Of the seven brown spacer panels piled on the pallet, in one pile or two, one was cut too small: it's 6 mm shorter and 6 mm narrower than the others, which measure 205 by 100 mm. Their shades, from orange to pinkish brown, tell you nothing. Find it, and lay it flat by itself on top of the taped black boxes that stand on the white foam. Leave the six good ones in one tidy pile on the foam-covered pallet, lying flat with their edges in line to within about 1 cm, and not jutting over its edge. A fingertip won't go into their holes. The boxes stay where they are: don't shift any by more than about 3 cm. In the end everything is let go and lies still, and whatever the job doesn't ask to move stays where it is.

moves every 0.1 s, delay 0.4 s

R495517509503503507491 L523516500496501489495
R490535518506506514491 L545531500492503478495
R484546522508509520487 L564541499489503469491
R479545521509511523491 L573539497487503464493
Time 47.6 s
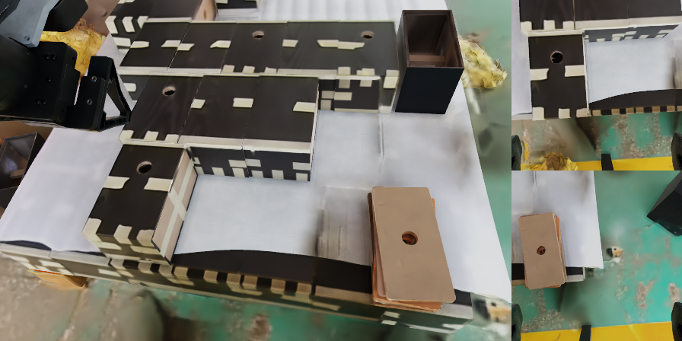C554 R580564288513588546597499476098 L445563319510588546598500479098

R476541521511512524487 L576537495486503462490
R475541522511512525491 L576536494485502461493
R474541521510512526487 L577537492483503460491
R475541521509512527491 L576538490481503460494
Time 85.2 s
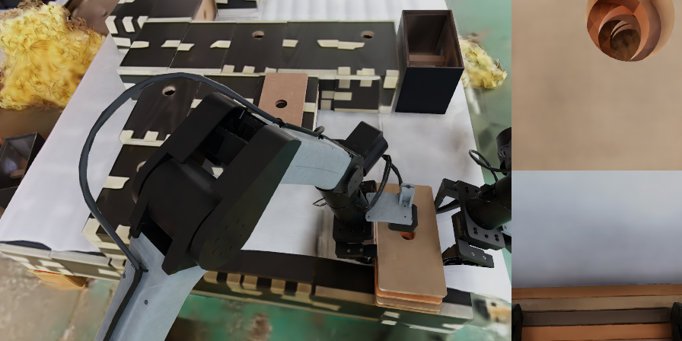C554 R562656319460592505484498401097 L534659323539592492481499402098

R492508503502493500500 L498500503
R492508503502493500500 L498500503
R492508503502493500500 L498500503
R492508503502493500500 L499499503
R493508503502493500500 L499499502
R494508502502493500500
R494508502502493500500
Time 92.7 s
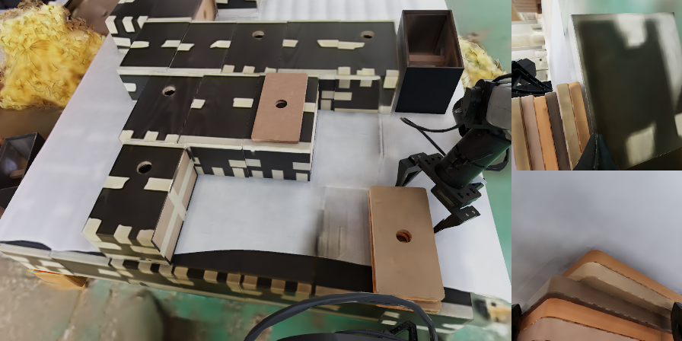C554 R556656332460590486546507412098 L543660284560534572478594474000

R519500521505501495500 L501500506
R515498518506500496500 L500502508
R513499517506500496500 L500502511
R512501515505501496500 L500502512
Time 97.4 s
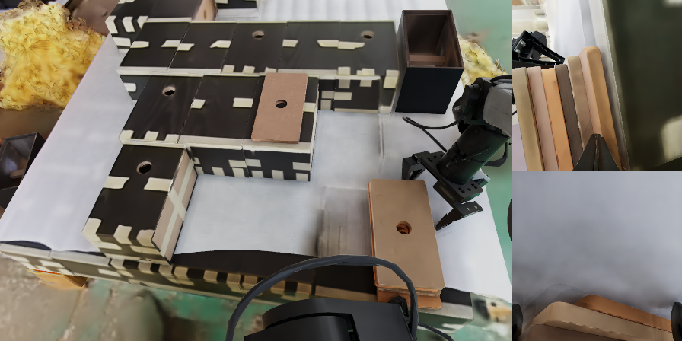C554 R560661336464592484545502411098 L541658293555532577480595475000

R497496490497498500500 L508505487497507500500
R498496493 L508505487497507500500
R499496493 L508505487497507500500
R499496493 L508505487497507500500
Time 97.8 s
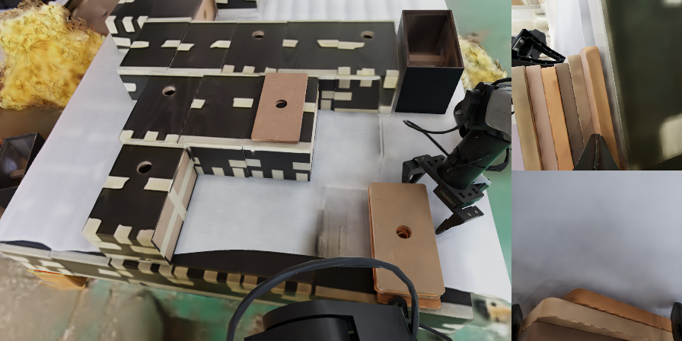C554 R560660334464592485545503411098 L541658293555532577480595476000

R499496493 L508505487497507500500
R499496494 L508505488497507500500
R500496496 L507504488497507500500
R500497497 L507504490498506500500
R500497498 L506504491498506500500
L504504494498504500500
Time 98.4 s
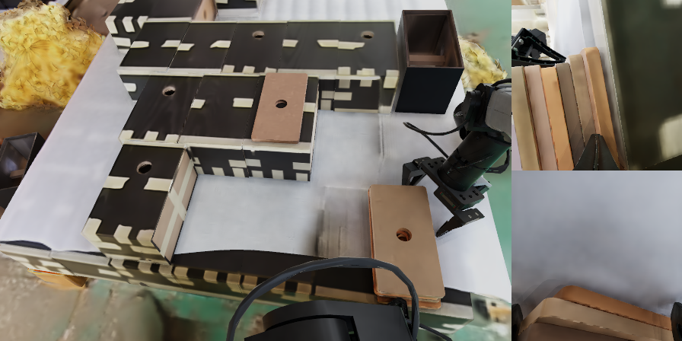C554 R560660332464592484545502410098 L541658292555532577480595475000

R500499502 L503504495498504501500
R500499502 L503504495498503501500
R500499502 L503504495498503501500
R500499502 L503503495498503500500
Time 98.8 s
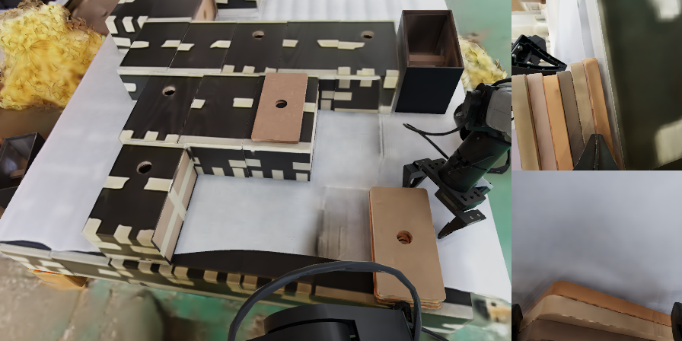C554 R560660331464592482545500411098 L542658291557532576480595475000

R500499502 L503503495499503500500
R500499502 L503503495498503500500
R500499502 L503504495498503501500
R500499502 L503504495498503501500
R500499502 L503503495499503500500
R500499502 L503503495499503500500
R499499502 L502504495498503501500
R499499502 L502504496498503501500
R500500503 L501502498
R500500503 L499490509502496496500
R500500502 L498487513503493496500
R500500502 L497488513503493497500
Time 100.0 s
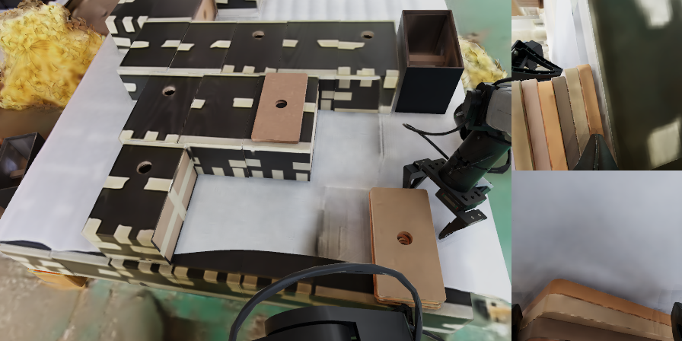C554 R560660331464592481546500411098 L543660288560535572476594474000

R500500502 L497490511503494498500
L498491508502495498500
L500492506502497498500
L501493505501498498500
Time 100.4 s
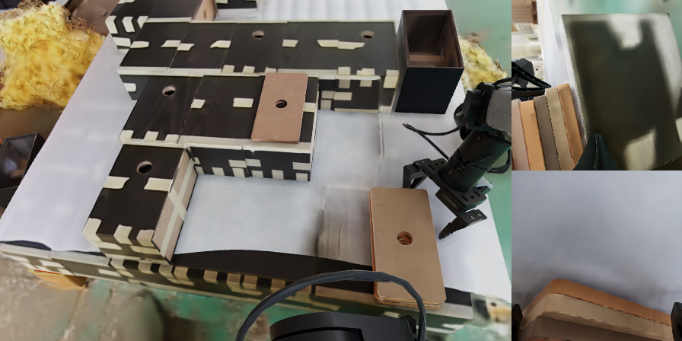C554 R560660331464592481546500411098 L544662286563537568475593473000

L502493503
L502494502
L503495501
L503496500
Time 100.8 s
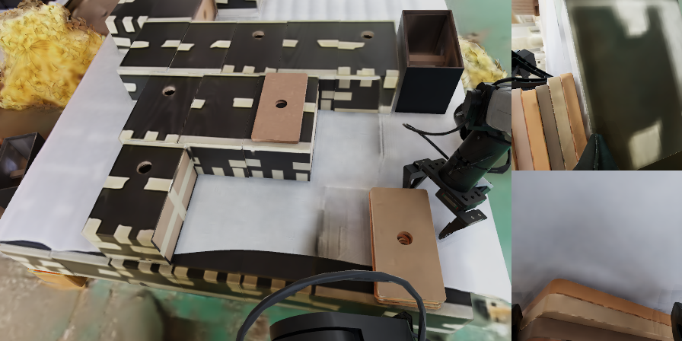C554 R560660331464592481546500411098 L543661288560535571476593474000

L502498500
L502498499
hold
hold
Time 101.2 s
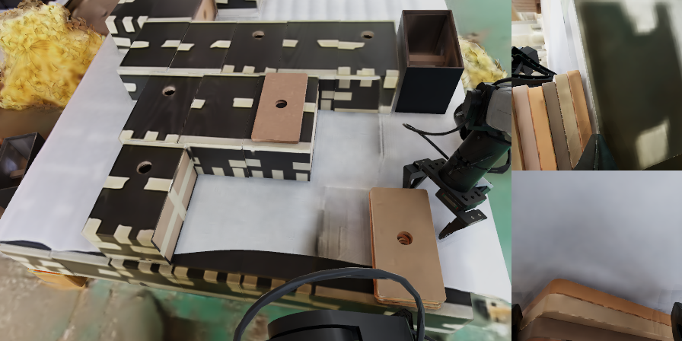C554 R560660331464592481546500411098 L543660288560535572477594474000

hold
hold
R501499505
R501499510
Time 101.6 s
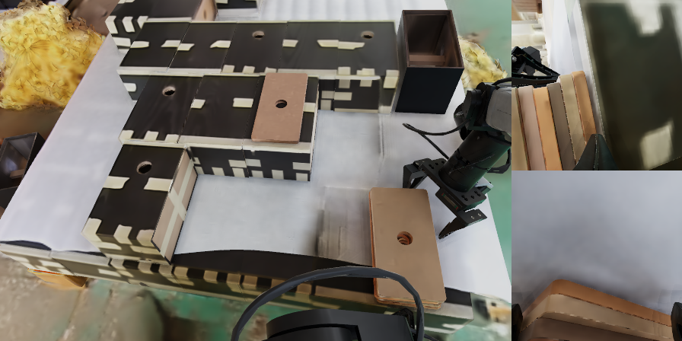C554 R560660331464592482546500411098 L543659288560534572478594474000

R502500513 L501501502
R501509510 L501501505
R499520500494501501500 L501501507
R498526492493501502500 L501501508
R498523489493501502500 L502500508
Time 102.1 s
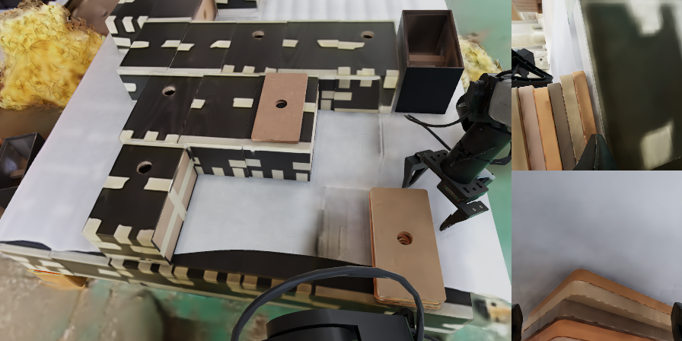C554 R561655335465593486546504411098 L543659289560534572478594474000

R498520490494501501500 L502500509
R498520490494501501500 L502500511
R498520490494501501500 L501500514
R498518490494501501500 L500499513
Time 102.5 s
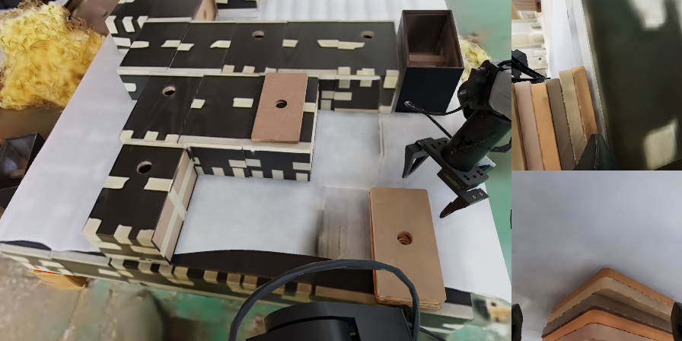C554 R561654339466593487546505411098 L543660290560535572478594473000

R499513493495500501500 L499499512
R499506496 L499499511502497500500
L498499510502497500500
R501496503 L498499510502497500500
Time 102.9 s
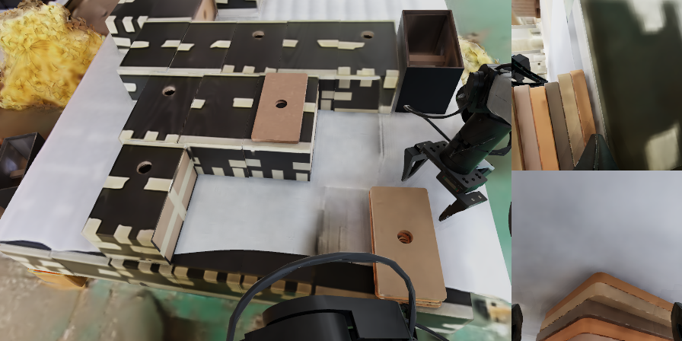C554 R561656338465593486546504411098 L544660291562535570477594473000

R501496503 L498499510502497500500
R501497502 L498500509502497500500
R500498501 L498500507502497500500
L498501505
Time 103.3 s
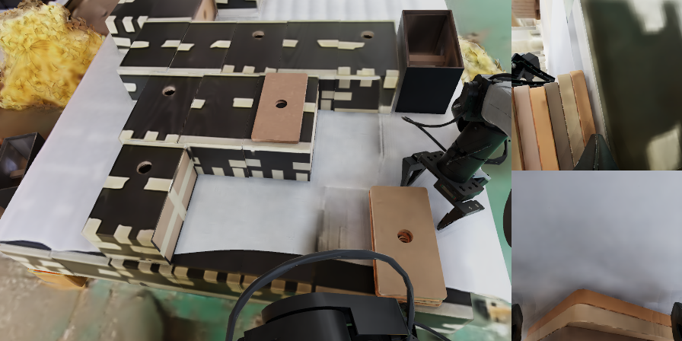C554 R561660336464591481546499411098 L544660291562536570477593473000

L497503502
L497503502
L497504501
L497505499
